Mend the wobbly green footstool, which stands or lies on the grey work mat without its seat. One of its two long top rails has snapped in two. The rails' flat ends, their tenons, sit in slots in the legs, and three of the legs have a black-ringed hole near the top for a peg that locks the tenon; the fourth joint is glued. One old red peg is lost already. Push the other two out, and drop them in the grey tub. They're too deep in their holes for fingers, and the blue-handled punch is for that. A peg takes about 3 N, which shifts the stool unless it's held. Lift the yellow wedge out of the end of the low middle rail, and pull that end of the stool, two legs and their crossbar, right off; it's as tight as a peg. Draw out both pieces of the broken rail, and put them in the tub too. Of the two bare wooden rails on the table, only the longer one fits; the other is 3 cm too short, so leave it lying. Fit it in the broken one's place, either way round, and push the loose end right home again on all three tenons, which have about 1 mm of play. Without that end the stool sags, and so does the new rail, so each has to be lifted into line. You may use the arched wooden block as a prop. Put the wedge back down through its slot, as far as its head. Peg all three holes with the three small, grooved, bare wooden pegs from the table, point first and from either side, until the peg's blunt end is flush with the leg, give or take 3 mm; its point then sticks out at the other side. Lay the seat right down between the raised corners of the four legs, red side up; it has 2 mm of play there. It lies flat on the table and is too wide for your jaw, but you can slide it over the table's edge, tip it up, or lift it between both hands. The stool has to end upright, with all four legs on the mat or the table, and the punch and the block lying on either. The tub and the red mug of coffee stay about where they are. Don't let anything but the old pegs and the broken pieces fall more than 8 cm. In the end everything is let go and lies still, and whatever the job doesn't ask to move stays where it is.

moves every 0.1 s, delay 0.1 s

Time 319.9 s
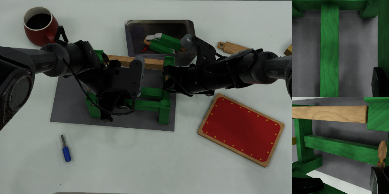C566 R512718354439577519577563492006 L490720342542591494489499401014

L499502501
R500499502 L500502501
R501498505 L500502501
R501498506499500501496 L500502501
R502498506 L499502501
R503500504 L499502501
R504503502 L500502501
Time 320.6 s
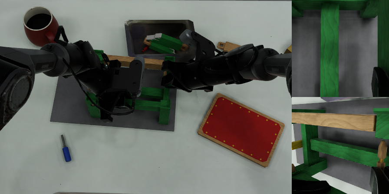C566 R511716357437576519576565492006 L490720342542591494489499401014

R503504500 L499502501
R503505499 L499502500
R503505499 L499502501
R503505499 L499502501
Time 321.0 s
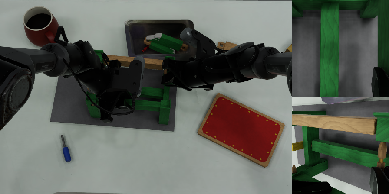C566 R512715357437576519576565492006 L490720342542591494489499401014

R503505499 L500502500
R502504499 L499502501
R502503499 L499502501
L500502500
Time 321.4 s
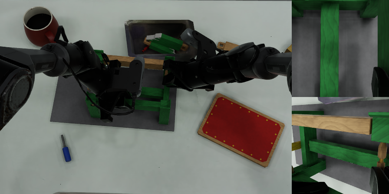C566 R512716357438576518576564492006 L490720342542591494489499401014

L499502501
L499502501
L500502500
R500501499499499500496 L499502500
R501502499 L499502501
R501502500 L500502500
L500502500
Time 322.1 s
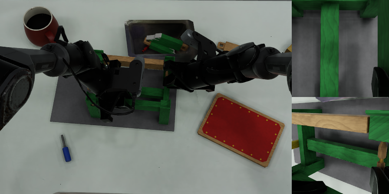C566 R513717356438576517576564492006 L490720342542591494489499401014

L499502501
L499502500
L499502500
L499502500
L499502500
L500502500
L500502500
L499502500
L499502500
L500502500
L500502500
R499500499502500500496 L499502500
R498499499504501499496 L499502500
R500500501504501499496 L499502500
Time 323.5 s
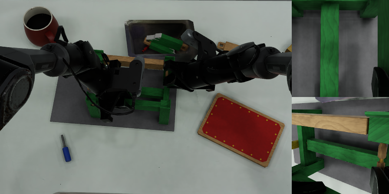C566 R513717357438576518576564492006 L490720343542591494489499401014

R503500503503502499496 L500502500
R502499505 L500502500
R501499504 L499502500
R501499506 L499502500
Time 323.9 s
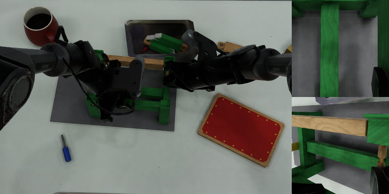C566 R513717357437576520576565493005 L490720343542591494489499401014

R501499510 L499502500
R502499512 L500502500
R503500512 L499502500
R502499510 L499502500
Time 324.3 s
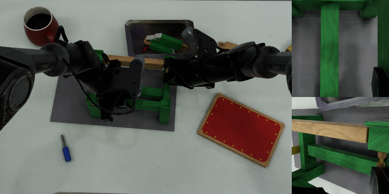C566 R513717359438576520576564493005 L490720343542590495490499401014

R502499510 L499502499
R502499511 L499502500
R502499510 L499502500
R502500508 L499502499
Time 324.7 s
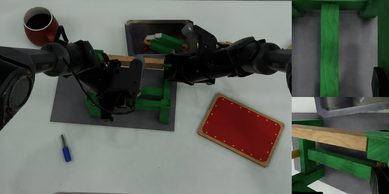C566 R513717362438576520576564493006 L490720343542590495490499401014

R501500506 L499502499
R501500504 L499502499
R501500503 L499502499
R501500503 L499502499
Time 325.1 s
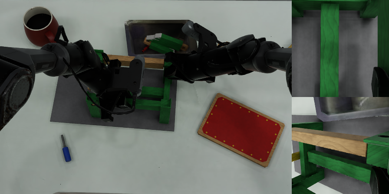C566 R513717363438576520576564493005 L490720343542590495490499401014

R501500503 L499502499
R501500503 L499502499
R501500502 L499502499
L499502499
L499502499
L499502499
L499502499
L499502499
L499502499
L499502499
L499502499
R500500500500500499516 L499502499
R500500500500500500516 L499502499
R500500500500500500511 L499502499
L499502499
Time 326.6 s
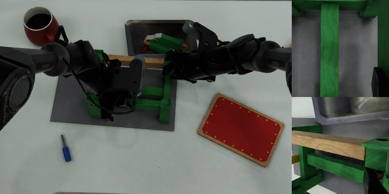C566 R514717364439576521577564493019 L491720343542590495490499400014

L499502499
L498502499
L499502499
L499502499
R498500494 L498502499
R497499489500499500500 L499502499
R496500485 L499502499
R497499485 L499502499
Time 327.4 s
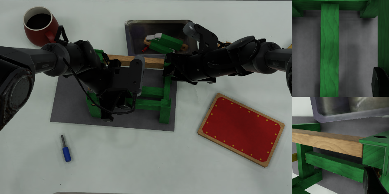C566 R514718362439576521577564493020 L491720343542590495490499400014

R496497489 L499502499
R495497490 L499502499
R495497490 L499502499
R496497488 L499502499
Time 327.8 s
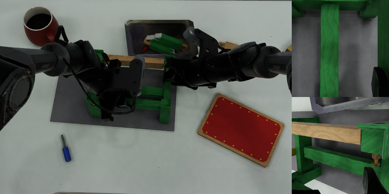C566 R514718359439576521577563493020 L491720343542590495490499400014

R495499491 L498502499
R494500494501501500500 L499502499
R493501497502501500500 L499502499
R494502496502501500500 L498502499
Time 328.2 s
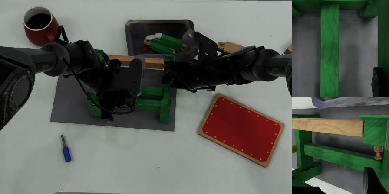C566 R513718358439576522577563493020 L491720343542590495490499400014

R495501496 L499502499
R496501495 L499502499
R497501495 L499502499
R497501495 L499502499
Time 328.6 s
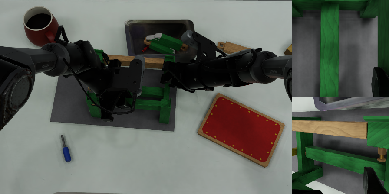C566 R512718359439576524577564494020 L491720343542590495490499400014

R497501494 L499502499
R498501495 L498502499
R499501497 L499502499
L499502499
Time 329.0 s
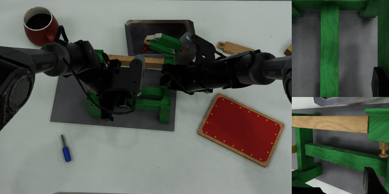C566 R512719357439576523577563493020 L491720343542590495490499400014

L499502499
L498502499
L498502499
L499502499
L499502499
R500499500500500500487 L499502499
R500499500500500500487 L499502499
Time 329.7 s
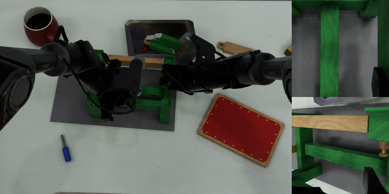C566 R512719357439576523577563493016 L491720343542590495490499400014

R500499500500501500494 L499502499
L499502499
L499502499
L499502499
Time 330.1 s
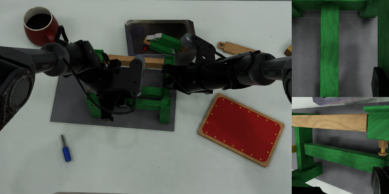C566 R512719357439576523577563493003 L491720343542590495490499400014

L498502499
L499502499
L498502499
R501500503 L498502499
R502500505 L499502499
R502500506 L499502499
R501500507 L499502499
R501501507 L499502499
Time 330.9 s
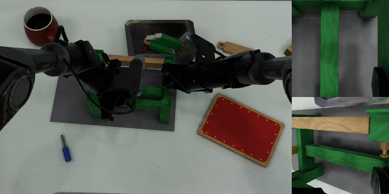C566 R512718358440576524577563493003 L491720343542590495490499400014

R501501507 L499502499
R502502508 L499502499
R503503509 L499502499
R504504510 L498502499
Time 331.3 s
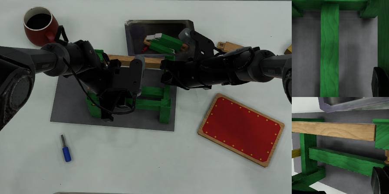C566 R511717359439576524577564494003 L491720343542590495490499400014

R504504511 L499502499
R504503512 L498502499
R505502514 L498502499
R505502515 L498502498
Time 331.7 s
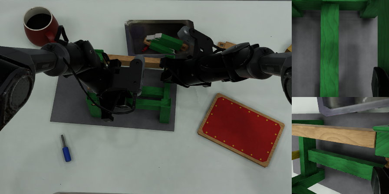C566 R511718361439576523577563494003 L491720343543590495490499400014

R506502517 L498502498
R506501515 L498502498
R506501514 L498502497
R507501513 L498502497
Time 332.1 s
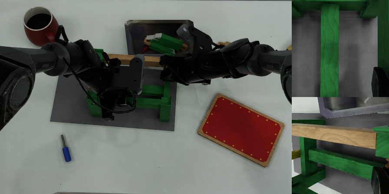C566 R511718362438576521577564495003 L491720344543590496492499400014

R507501513 L498502497
R507501513501503500500 L498502497
R507501513501503500500 L499502497
R506501511 L499502497
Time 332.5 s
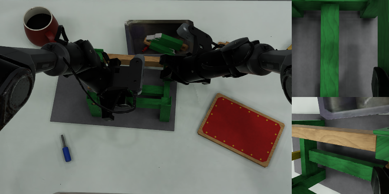C566 R511718363438576521576564494003 L491720344543590496492499400014

R504501504 L499501497
R501501499 L499501497
L499501497
L499501497
L499501498
L499501498
L499501498
L499501498
R499500488 L499501498
R497500477 L499501498
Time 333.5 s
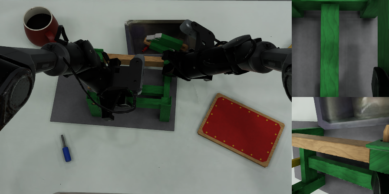C566 R512718365439576523577564493003 L491720344543590496492499400014

R495488477 L499501498
R492474482500497501500 L499501498
R492465489500497501500 L499501498
R496464492499497500500 L499501498
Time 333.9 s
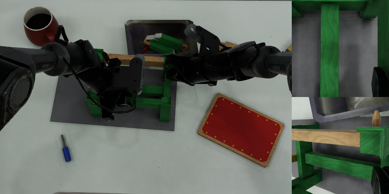C566 R514715362441577526578562491003 L491720344543590496492499400014

R507471491497496496500 L499501498
R515478490495495492500 L499501498
R525487491494495489500 L499501498
R534492493493495487500 L499501498
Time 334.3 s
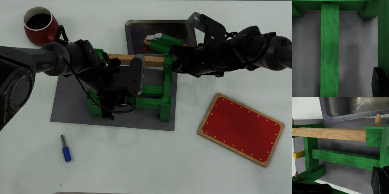C566 R518706362446581524582557491003 L491720344543590496491499400014

R526495494494496490500 L499501498
R528500493494495489496 L499501498
R530504493494495488500 L499501498
R532505494494495487500 L499501498
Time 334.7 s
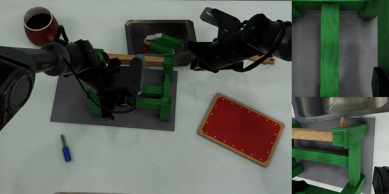C566 R529706362456588518588546491000 L491720344543590496491500400014

R535511495493496486500 L499501498
R535516495493496485500 L499501498
R533520494492496486500 L499501498
R530528492492496485500 L499501498
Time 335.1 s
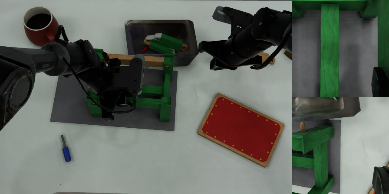C566 R541709363470594514595532492000 L491720344543590496491500400014

R526532492492496485500 L499501498
R522533492492496486500 L499501498
R515524491493497490500 L499501498
R509521491494498491500 L499501498
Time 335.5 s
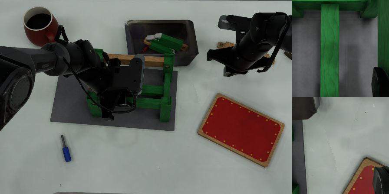C566 R550718363484598508598517493000 L491720344543590496491500400014

R504519492494498492500 L499501498
R502519492494498492500 L499501498
R500517491494497493500 L499501498
R498515490495497494500 L499501498
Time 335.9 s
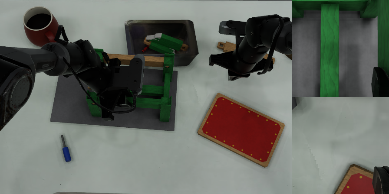C566 R553724364492600505599509493000 L491720344543590496491500400014

R497512490496497495500 L499501498
R497511490496498495500 L499501498
R497510491496498496500 L499501498
R497510491496498496500 L499501498
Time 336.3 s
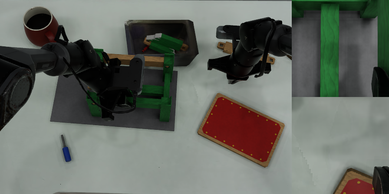C566 R554728363496600504600504494000 L491720344543590496491500400014

R497509491495498496500 L499501498
R496506491496498497500 L499501498
R496503490496498498500 L499501498
R496501490496498498500 L499501498
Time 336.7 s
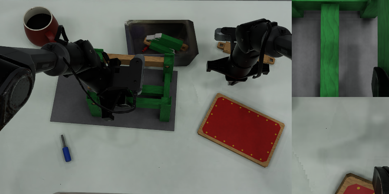C566 R554730364498600503600502494000 L491720344543590496491500400014

R496501490496498498500 L499501498
R496501490496498498500 L499501498
R497502492497498499500 L499501498
R498501495 L499501498
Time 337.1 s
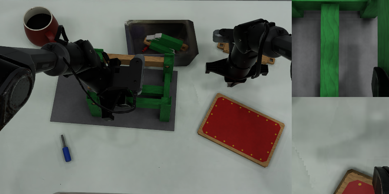C566 R554730362499600501600501496000 L491720344543590496491500400014

R500501498 L499501498
L499501498
L499501498
L499501498
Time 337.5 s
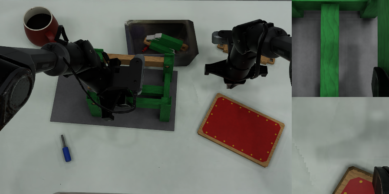C566 R553731361500600500600500496000 L491720344543590496491500400014

L499501498
L499501498
R500507500 L499501498
R501515500 L499501498
R499520500 L499501498
R498522500 L499501498
R495514499 L499501498
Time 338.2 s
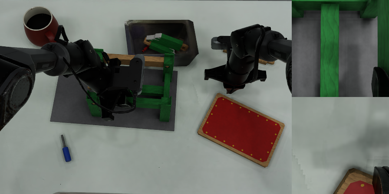C566 R554735359500600497600499496000 L491720344543590496491500400014

R492507497 L499501498
R491502494 L499501498
R491500491 L499501498
R491499490 L499501498
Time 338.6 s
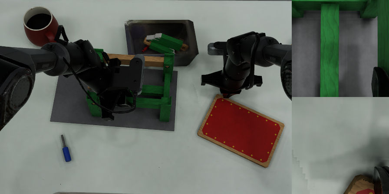C566 R552739358500600498600500497000 L491720344543590496491500400014

R491499488 L499501498
R491499488 L499501498
R491499487 L499501498
R492499487 L499501498
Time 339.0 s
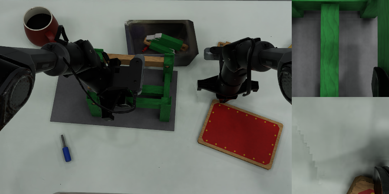C566 R549739354500600498600500497000 L491720344543590496491500400014

R492499488 L499501498
R492499487 L499501498
R493499486 L499501498
R493499486 L499501498
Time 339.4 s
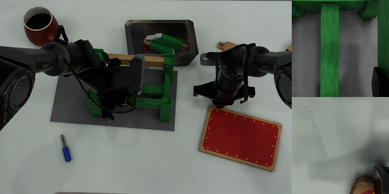C566 R547738350500600499600500497000 L491720344543590496491500400014

R494500486 L499501498
R494500486 L499501498
R494500485 L499501498
R494499485 L499501498
